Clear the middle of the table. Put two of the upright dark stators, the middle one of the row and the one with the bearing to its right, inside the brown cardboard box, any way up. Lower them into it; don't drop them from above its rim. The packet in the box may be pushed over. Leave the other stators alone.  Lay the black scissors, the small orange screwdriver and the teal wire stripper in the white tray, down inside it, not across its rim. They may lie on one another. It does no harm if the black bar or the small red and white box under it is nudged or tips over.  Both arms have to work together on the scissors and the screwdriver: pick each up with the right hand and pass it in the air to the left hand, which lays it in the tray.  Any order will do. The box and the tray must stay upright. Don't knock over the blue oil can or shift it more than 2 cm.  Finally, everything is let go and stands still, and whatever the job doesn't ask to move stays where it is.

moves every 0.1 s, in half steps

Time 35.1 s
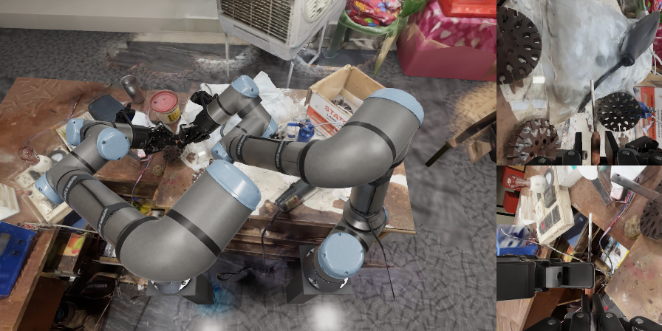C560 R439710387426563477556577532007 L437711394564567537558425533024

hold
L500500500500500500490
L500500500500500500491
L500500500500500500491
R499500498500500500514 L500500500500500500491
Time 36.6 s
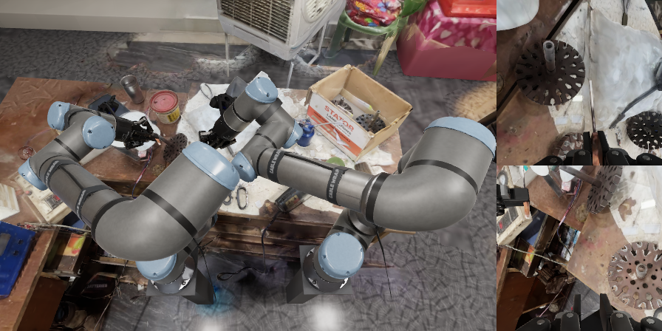C560 R461705379441580492576558529021 L418713398553578532565438543010

R675560364534552417500 L261516549462486549491
R670588378535550420500 L258516550462484549491
R665612391534548424500 L256516550462484549491
R639648426531540435500 L254516549462484549491
R613678457527534447500 L254516549462484549491
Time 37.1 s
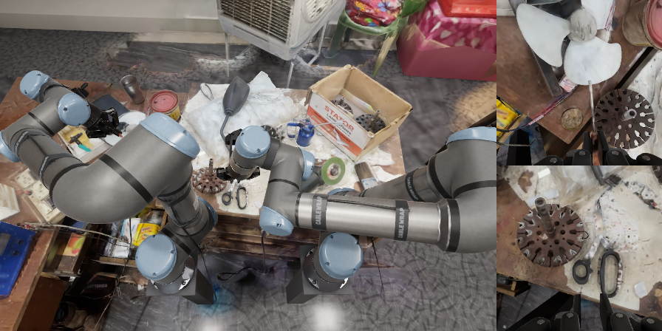C560 R488721358484597518598514510021 L379716406528595516574468559010

R577678487519522463500 L254516549461486551491
R552670508514514477500 L254516549461486551491
R529636515508508485500 L256516550461486551491
R517604516504504493500 L256518550462484549491
R509570514 L271546547464486547491
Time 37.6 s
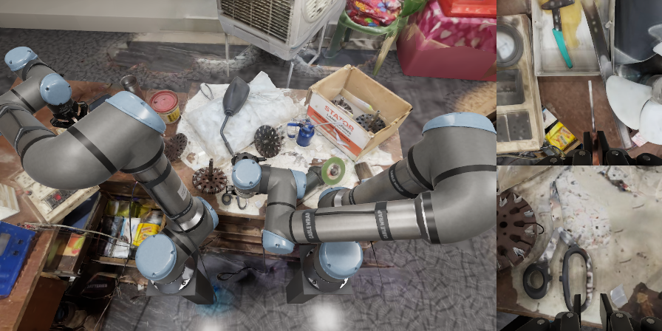C560 R496743357498597525600501503021 L346719413504600499574497567010

R506546512 L286576545467486544491
R504528507 L336602534476490533491
R503516505 L382618524482492525491
R501510502 L427606514488496516491
R501504502 L459588509494498509491
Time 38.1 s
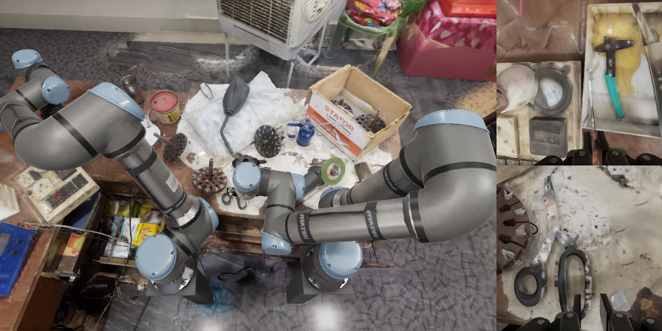C560 R496748359499597526600500503021 L320732418486598485568520570010

L479562503
L492546500
L496528499
L498516500
L498508500
